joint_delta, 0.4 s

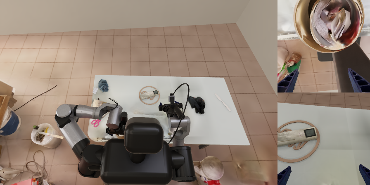R joints -12 -8 -8 -137 -14 87 -93, 445 -229 155, 81 10 -58, 13 -99 1, 103. L joints -79 61 -60 -139 96 92 -6, 190 126 154, -7 1 -100, -4 -100 0, 80. Camera -109 4 1286, 49 -1 -87, 1 -100 2

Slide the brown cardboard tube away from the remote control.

L513489480495464490491499
